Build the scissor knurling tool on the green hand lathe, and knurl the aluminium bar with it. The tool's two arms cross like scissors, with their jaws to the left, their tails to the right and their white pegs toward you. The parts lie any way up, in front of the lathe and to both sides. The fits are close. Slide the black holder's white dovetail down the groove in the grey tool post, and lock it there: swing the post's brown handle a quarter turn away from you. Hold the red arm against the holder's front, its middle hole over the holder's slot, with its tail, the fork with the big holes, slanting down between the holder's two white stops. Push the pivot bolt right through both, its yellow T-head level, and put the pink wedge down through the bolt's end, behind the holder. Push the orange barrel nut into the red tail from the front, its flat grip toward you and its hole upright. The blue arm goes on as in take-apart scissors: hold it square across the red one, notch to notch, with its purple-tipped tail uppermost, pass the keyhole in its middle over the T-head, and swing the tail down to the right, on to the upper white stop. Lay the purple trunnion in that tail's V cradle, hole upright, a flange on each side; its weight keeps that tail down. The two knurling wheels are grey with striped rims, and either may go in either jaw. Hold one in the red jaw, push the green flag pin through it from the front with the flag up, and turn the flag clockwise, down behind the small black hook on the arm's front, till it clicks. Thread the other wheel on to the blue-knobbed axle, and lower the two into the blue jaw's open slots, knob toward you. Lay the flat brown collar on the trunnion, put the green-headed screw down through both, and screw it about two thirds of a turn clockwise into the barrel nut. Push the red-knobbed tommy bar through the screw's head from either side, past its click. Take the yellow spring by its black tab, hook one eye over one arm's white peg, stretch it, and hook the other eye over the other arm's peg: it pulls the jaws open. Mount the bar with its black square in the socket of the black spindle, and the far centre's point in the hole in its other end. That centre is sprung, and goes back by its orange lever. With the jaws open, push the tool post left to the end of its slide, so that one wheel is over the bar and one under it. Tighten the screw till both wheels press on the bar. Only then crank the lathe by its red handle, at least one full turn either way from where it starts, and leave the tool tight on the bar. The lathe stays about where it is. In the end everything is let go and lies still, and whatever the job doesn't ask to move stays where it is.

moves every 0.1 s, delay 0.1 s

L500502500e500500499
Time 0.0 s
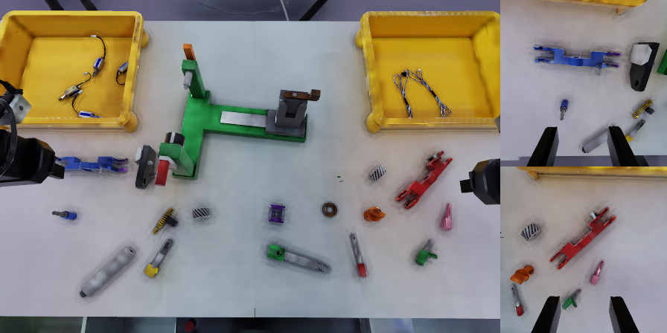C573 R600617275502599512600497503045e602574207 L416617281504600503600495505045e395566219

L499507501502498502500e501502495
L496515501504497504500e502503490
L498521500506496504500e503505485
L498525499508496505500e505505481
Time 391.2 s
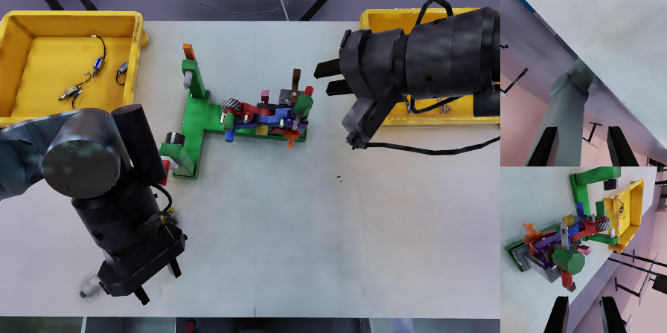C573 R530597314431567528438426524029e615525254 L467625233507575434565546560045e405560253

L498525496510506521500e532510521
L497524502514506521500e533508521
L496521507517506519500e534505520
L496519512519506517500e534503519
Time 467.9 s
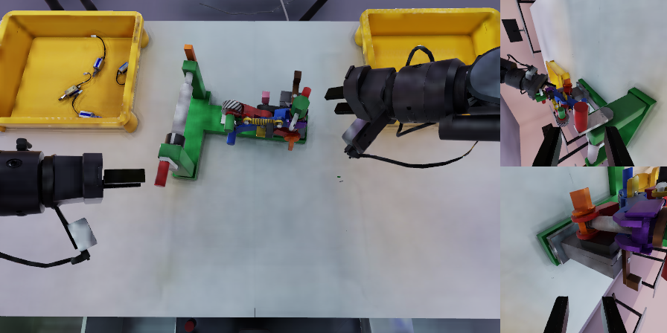C573 R541623318437570532437429532029e611540254 L460613278586548516451587506039e384549217

R499503501
hold
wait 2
R497499502500500500495
R494499503500500500495
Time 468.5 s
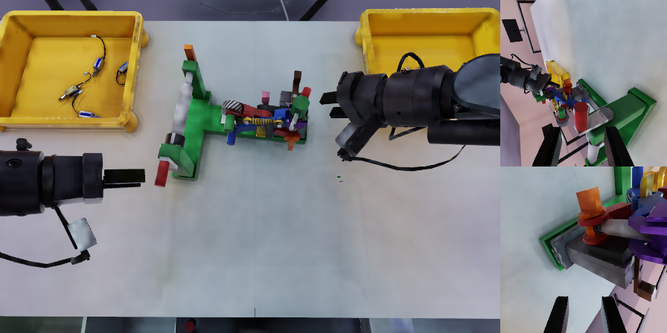C573 R540626319437571532437430533028e610542255 L460613278586548516451587506039e384549217

R492500503501500500491
R493500502501500500491
R492500500500499500491
R492499500500499500492
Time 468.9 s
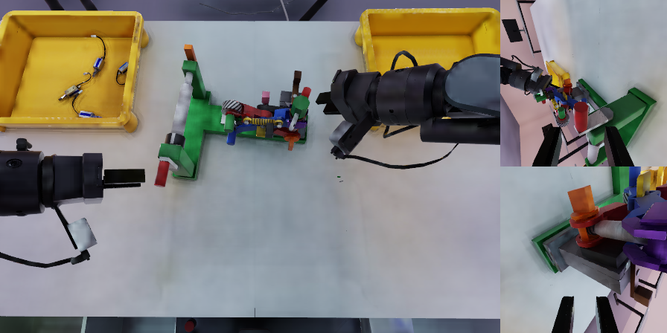C573 R538626320437571532437429532016e608542257 L460613278586548516451587506039e384549217

R489499501500500500493
R486500502500500500495
R484499501500499500495
R484499501500499500495
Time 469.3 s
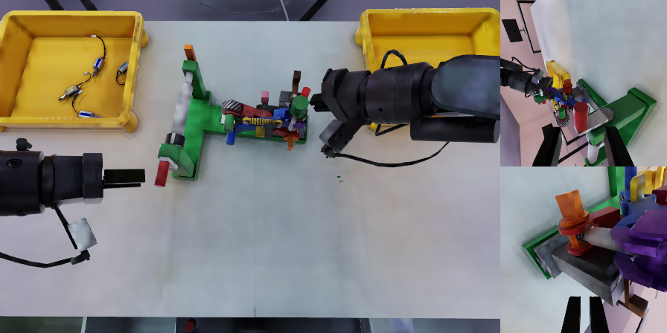C573 R534626320438571532437430533003e606541260 L460613278586548516451587506039e384549217

R482499501
R483499501
R483498501
R483498501500499501506
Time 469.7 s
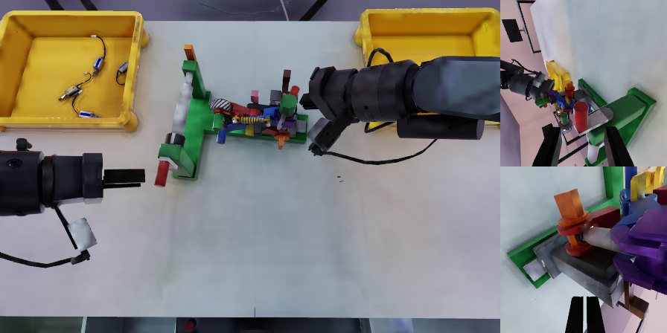C573 R528626321438571532437430533000e603540264 L460613278586548516451587506039e384549217

R482498501
R483499501
R484498501
R486498500
